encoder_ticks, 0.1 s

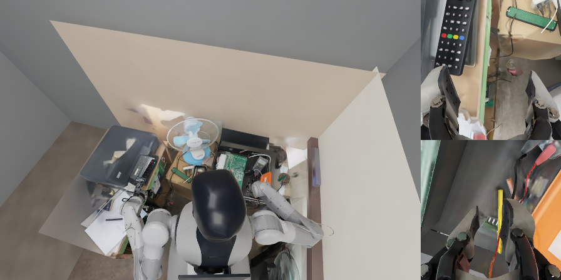R joints -108 -23 78 -131 -39 31 62, 331 -283 77, 44 5 -89, 21 -98 5, 25. L joints 132 -80 -131 -128 57 -35 -50, 286 435 154, 74 -6 -67, -16 -98 -10, 83. Camera -111 16 1399, 53 -1 -85, -1 -100 0
820,1786,2941,560,1602,2396,2752,25,3550,1138,561,586,2694,1652,1481,83

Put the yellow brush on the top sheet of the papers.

820,1786,2941,560,1602,2396,2752,24,3557,1198,525,640,2573,1613,1435,113
